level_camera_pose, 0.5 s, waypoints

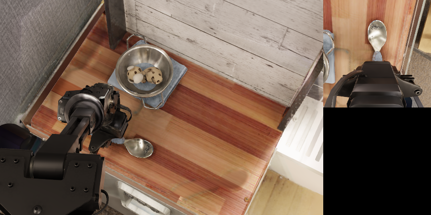R -89 844 294, 0 100 2, -37 2 -93, 21. Camera 864, 0 93 37, 100 0 0
R478711324500600502463502407021

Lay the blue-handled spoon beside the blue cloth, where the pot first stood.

R477712323499600502463501407039
